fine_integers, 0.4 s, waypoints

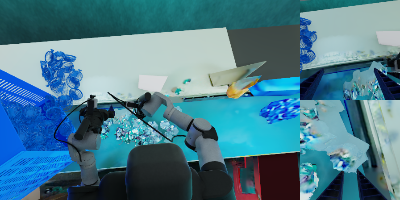R 460 44 25, 21 39 -90, 96 -25 12, 27. L 440 225 226, 80 -12 -59, -16 -99 -2, 103. Camera 78 -14 1220, 35 -2 -94, -9 -100 -1
46038,4377,2500,-22702,-17956,-6260,2679,43987,22529,22629,27462,-2355,13913,10340

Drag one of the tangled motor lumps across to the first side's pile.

46821,8345,2849,-22185,-17674,-7290,2602,43988,22529,22629,27462,-2355,13913,10340
